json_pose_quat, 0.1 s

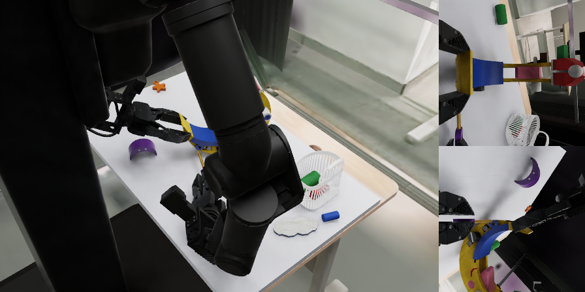R 145 -62 50, 53 83 -20, 70 -30 65, 11. L 182 76 95, 82 -36 -45, -41 -91 -1, 61. Camera -320 -720 898, 45 58 -68, 79 -61 0
{"right": {"position": [0.145, -0.062, 0.050], "rotation": [0.089, -0.505, -0.587, -0.627], "gripper": 0.011}, "left": {"position": [0.182, 0.076, 0.095], "rotation": [0.106, 0.832, -0.179, 0.513], "gripper": 0.061}}

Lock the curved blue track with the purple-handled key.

{"right": {"position": [0.146, -0.065, 0.049], "rotation": [0.086, -0.507, -0.586, -0.626], "gripper": 0.000}, "left": {"position": [0.187, 0.076, 0.101], "rotation": [0.106, 0.837, -0.179, 0.506], "gripper": 0.020}}
